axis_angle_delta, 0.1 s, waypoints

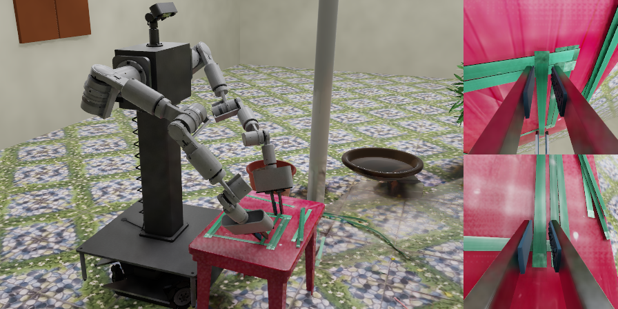R 536 -228 26, 23 66 -72, 95 0 31, 18. L 539 -3 23, 29 -31 -91, 95 0 30, 19. Camera 937 -1679 898, -32 88 -34, 94 34 0

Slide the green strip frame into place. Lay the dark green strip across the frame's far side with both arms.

right position: -0.1 0.0 0.4; rotation: 0.57 0.80 -0.18 0.5; gripper: 2.7
left position: -0.1 0.0 0.5; rotation: 0.04 -0.79 -0.62 0.2; gripper: 2.8
